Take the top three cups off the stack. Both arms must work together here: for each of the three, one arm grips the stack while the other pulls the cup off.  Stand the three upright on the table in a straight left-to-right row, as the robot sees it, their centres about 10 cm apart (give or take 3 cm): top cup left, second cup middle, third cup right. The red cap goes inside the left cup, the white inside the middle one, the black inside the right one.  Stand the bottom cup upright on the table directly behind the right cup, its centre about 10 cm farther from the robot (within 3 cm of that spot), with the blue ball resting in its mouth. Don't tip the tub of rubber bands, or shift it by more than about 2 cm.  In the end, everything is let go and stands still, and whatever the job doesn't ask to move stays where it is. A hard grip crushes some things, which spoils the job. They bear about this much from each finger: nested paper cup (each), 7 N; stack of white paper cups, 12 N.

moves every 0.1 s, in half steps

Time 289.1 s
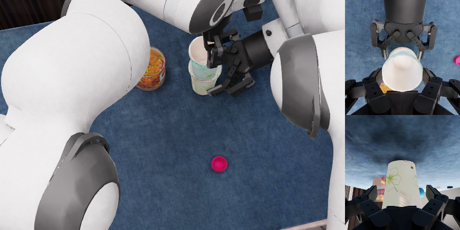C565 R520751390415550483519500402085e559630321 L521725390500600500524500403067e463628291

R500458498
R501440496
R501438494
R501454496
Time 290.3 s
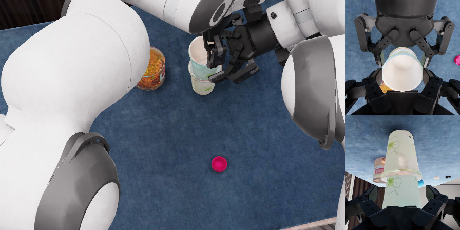C565 R520736390415550483519499402085e560622315 L521725390500600500524500403067e463628291

hold
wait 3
R500500500500500500474
R500500500500500500474
R500500500500500500477
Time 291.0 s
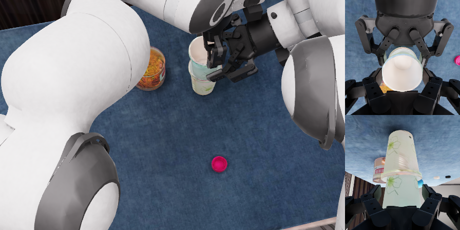C565 R520736390415550483519499402067e560622315 L521725390500600500524500403067e463628291

R500500500500500500487
hold
hold
hold
hold
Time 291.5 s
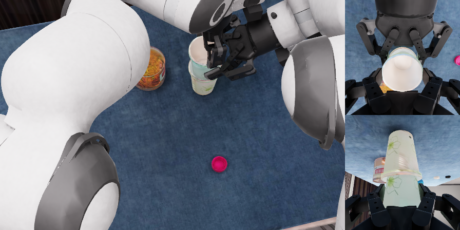C565 R520736390415550483519499402059e560622315 L521725390500600500524500403067e463628291

L500500500500500500518
L500500500500500500518
L500500500500500500514
L500500500500500500505
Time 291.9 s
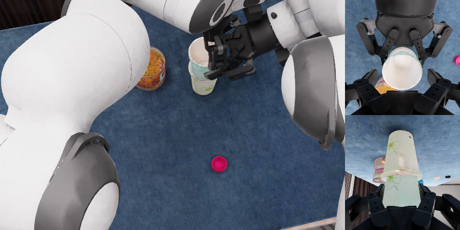C565 R520736390415550483519499402059e560622315 L521725390500600500524500403085e463628291

L500504500
L500510500
L500508500
hold
